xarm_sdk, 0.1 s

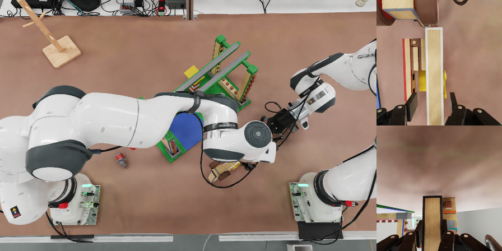R 215 -292 57, -50 76 -40, -84 -55 1, 32. L 106 -174 157, 3 -7 -100, -84 -55 1, 51. Camera -87 15 1036, 35 1 -94, -1 -100 -1
right.set_servo_cartesian([215.5, -291.8, 57.0, 178.7, 66.1, -58.0])
right.set_gripper_position(306)
left.set_servo_cartesian([105.6, -173.8, 156.5, 179.4, -4.1, -56.7])
left.set_gripper_position(495)

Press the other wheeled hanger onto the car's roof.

right.set_servo_cartesian([214.7, -288.6, 62.0, 179.0, 66.8, -57.9])
right.set_gripper_position(0)
left.set_servo_cartesian([105.8, -173.9, 158.2, 179.8, -4.1, -56.7])
left.set_gripper_position(499)
